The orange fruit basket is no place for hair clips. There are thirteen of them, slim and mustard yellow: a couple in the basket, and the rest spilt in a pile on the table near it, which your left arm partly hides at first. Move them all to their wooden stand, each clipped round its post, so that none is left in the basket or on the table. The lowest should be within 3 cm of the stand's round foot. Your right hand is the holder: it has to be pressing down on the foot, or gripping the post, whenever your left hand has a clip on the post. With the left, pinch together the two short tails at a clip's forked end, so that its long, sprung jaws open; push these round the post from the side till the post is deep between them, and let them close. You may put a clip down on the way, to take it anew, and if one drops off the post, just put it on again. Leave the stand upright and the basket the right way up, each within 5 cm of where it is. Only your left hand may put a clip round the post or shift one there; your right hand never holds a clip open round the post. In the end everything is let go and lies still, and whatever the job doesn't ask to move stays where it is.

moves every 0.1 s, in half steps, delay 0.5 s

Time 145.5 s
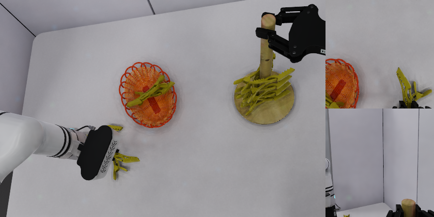C567 R508636330409509541541500591021e573626245 L426707298515598510454516412013e396615240

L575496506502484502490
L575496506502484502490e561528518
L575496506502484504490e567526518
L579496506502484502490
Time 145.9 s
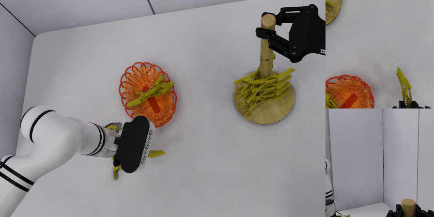C567 R508636330409509541541500591021e573626245 L440707299511599513467516407013e403619244

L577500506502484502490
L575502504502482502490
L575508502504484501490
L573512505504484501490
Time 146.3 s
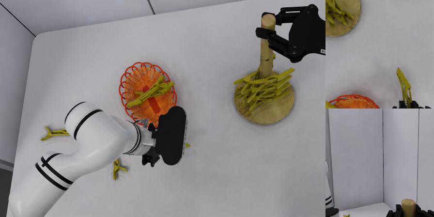C567 R508636330409509541541500591021e573626245 L454706300506599515480516403013e414623248

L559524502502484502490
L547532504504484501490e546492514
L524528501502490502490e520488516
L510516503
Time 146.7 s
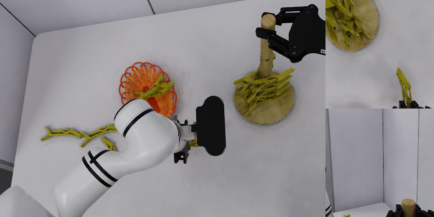C567 R508636330409509541541500591021e573626245 L469707302502598518495518402013e427626252

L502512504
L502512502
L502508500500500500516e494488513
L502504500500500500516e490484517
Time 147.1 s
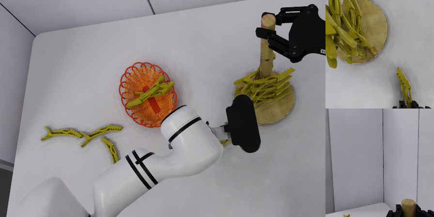C567 R508636330409509541541500591021e573626245 L479712302498598520506520402013e438626254

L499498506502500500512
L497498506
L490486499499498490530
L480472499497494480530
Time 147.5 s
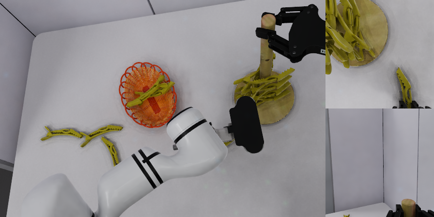C567 R508636330409509541541500591021e573626245 L480715302497598520507520402014e439625255

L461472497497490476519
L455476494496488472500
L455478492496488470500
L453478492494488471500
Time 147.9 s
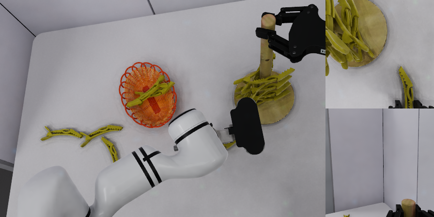C567 R508636330409509541541500591021e573626245 L480715302497598520507520402027e438623257

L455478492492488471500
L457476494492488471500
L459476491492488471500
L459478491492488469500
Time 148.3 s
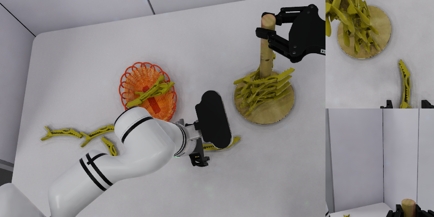C567 R508636330409509541541500591021e573626245 L475708301517597518516516402057e421624251

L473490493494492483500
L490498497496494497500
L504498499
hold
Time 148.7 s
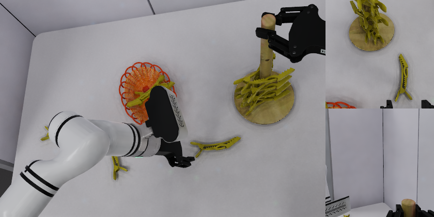C567 R508636330409509541541500591021e573626245 L467703299537591516525506403057e407623243

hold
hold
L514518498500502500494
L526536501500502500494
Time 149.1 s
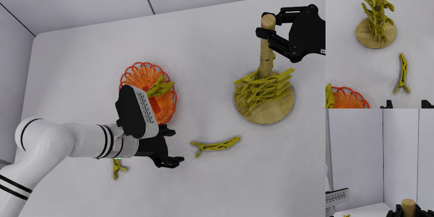C567 R508636330409509541541500591021e573626245 L462701299546588515530501405057e403622239

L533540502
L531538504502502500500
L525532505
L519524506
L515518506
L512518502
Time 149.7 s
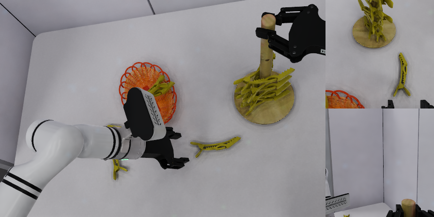C567 R508636330409509541541500591021e573626245 L465706299546588514529500404052e405624239

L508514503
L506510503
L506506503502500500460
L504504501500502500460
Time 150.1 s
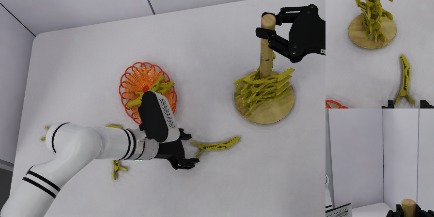C567 R508636330409509541541500591021e573626245 L470712299546588514528501404052e410626241

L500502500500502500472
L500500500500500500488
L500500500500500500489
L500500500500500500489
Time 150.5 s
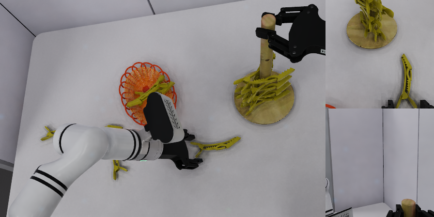C567 R508636330409509541541500591021e573626245 L471715300546588514528501404052e412627241

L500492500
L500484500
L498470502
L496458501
